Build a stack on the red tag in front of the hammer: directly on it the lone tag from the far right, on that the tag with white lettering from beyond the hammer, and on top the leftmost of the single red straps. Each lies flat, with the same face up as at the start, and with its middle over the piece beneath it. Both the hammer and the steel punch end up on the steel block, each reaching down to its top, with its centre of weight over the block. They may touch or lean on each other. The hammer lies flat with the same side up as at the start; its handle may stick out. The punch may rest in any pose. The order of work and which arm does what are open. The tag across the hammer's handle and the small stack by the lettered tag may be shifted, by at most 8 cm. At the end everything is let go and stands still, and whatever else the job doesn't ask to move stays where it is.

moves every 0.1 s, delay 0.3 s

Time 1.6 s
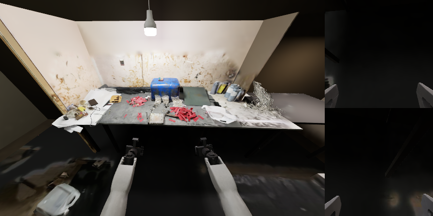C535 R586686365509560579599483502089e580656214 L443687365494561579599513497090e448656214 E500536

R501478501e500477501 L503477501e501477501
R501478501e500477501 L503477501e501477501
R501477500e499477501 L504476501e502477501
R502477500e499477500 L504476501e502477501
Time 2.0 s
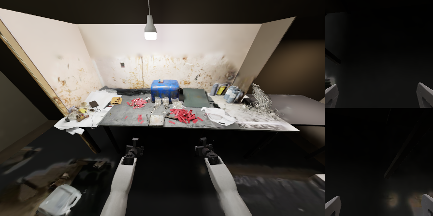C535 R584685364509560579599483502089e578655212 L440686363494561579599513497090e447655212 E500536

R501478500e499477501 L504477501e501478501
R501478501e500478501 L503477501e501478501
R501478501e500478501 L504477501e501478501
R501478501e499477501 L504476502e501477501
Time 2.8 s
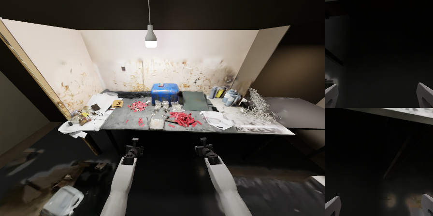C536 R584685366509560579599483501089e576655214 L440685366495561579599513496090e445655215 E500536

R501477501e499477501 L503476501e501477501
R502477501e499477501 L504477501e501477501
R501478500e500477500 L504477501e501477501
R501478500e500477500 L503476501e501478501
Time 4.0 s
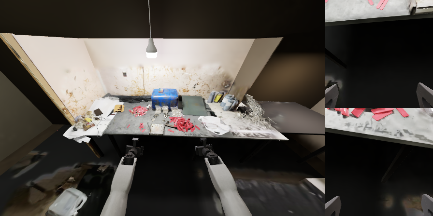C535 R581686367508560579599483502089e576656215 L438686365494561579599513498090e445656214 E500536

R501477500e500477501 L504477501e501477501
R502477500e499477501 L504476501e501477501
R502478501e500477501 L503476501e501478501
R501478501e499478501 L503476501e501478501
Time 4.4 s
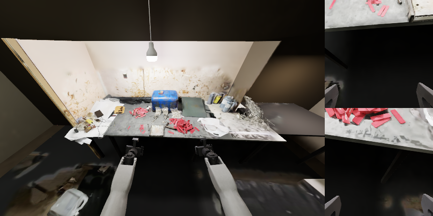C536 R590687366508560579598483503089e586657214 L446687363493561579599513499090e455657212 E500536

R501478501e499478501 L504477501e501478501
R501478500e500477501 L504477501e501477501
R501478500e499477500 L504476502e501477501
R502478500e499477501 L502477501e501477501
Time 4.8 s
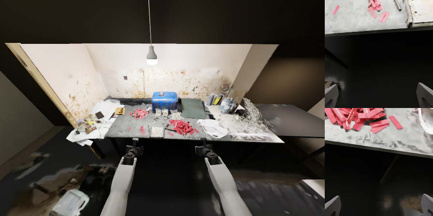C536 R585687366509560579599483502089e579657214 L442687365494561579599513497090e448657213 E500536

R501482501e500481501 L502481501e501481501
R501489501e500488501 L502488501e501488500
R501495501e499494501 L503494501e501494501
R501498500e499495500 L503498500e501495500
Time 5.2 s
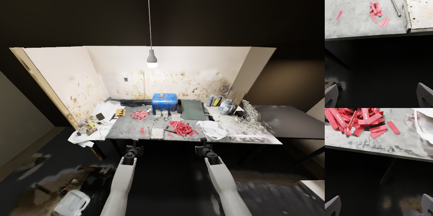C535 R587684367510560579599483501089e579655215 L444684368495561579599513496090e448655216 E500536

Re499496500 L502499500e501496500
Re499496500 L502498501e501496501
L502498501
hold
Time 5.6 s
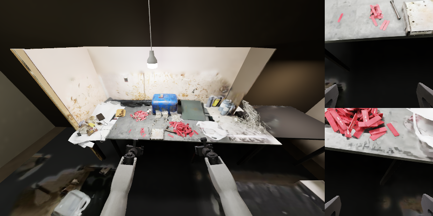C536 R586687368509560579599483502089e580658216 L442687367494561579599513497090e449658216 E500536

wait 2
B505500500
B510500500
B515500500
B519500500
B520500500
B520499500
B520499500
B520499500
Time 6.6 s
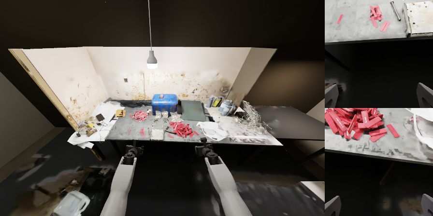C535 R590684366509560579599483502089e584655215 L446684366494561579599513497090e452655214 E500536

B520499500
B520499500
B520499500
B520499500
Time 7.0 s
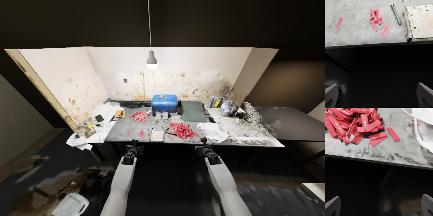C535 R589688363508560579599483502089e583658211 L445688361494561579599513498090e452658210 E500536

B520499500
B520499500
B520499500
B520499500
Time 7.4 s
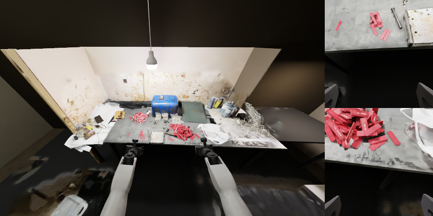C536 R585688364509560579599483502089e579658212 L442688364494561579599513497090e448658212 E500536

B520499500
B520499500
B520499500
B520499500
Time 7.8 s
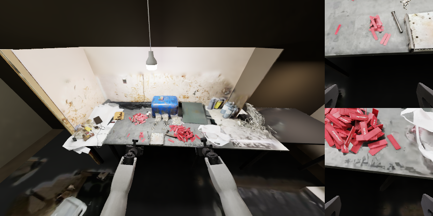C536 R588687371508560579599483503089e583658220 L445687370494561579599513498090e452658218 E500536

B520498500
B520498500
B520498500
B520499500
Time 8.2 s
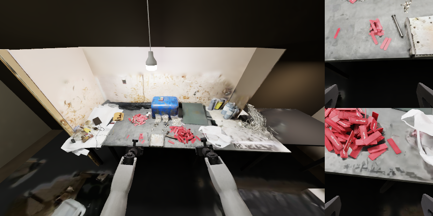C536 R587688367509560579599483501089e580659216 L444688368495561579599513496090e449659216 E500536

B520499500
B520499500
B520499500
B520499500
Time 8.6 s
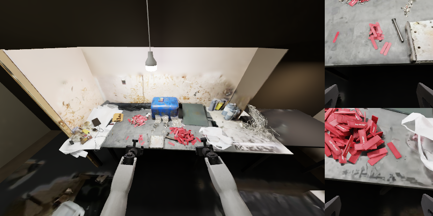C535 R588685366509560579599483502089e582656214 L445685366494561579599513497090e450656214 E500536

B520499500
B520499500
B520499500
B520499500
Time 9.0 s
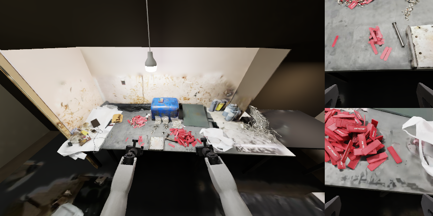C536 R584684366509560579599483502089e578655214 L441684365494561579599513497090e447655213 E500536

B520498500
B520498500
B520498500
B520499500
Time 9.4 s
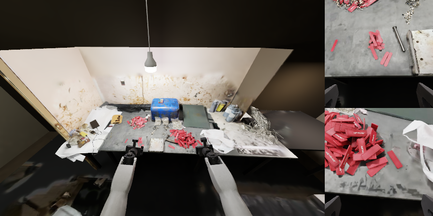C535 R588686365509560579599483502089e582656213 L444686364494561579599513497090e451656213 E500536

B520499500
B520499500
B520499500
B520499500
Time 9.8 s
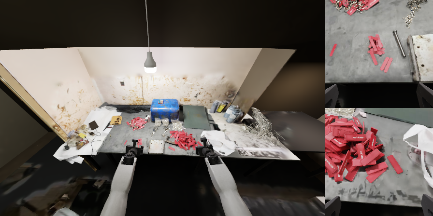C535 R586687365509560579599483502089e581657213 L443687364494561579599513498090e450657212 E500536

B520499500
B520499500
B520499500
B520498500
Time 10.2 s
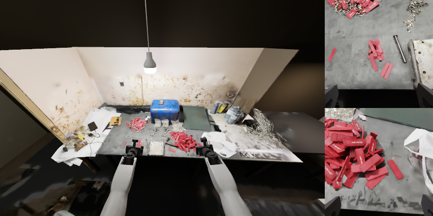C535 R590684366508560579599483503089e585655214 L447684364494561579599513498090e454655213 E500536

B520498500
B520498500
B520499500
B520499500
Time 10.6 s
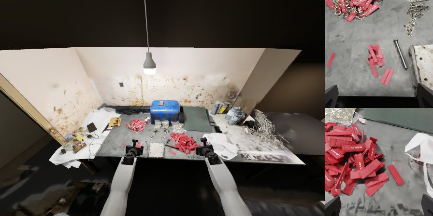C536 R590689366509560579599483502089e585660214 L447689365494561579599513497090e453660213 E500536

B520499500
B520499500
B520499500
B520499500
